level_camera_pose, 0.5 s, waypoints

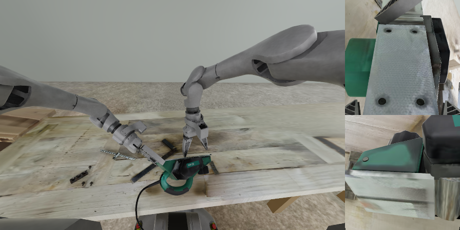R 126 510 436, 13 98 -13, -93 8 -36, 119. L -58 475 344, 79 50 -36, 30 -82 -49, 85. Base. Camera 611, 0 54 84, 100 -1 0
R531628359513598487407508464119 L485619336579550464530418451085 B500500500

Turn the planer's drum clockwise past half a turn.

R533627357513598487407508465119 L485619336579550464530418451060
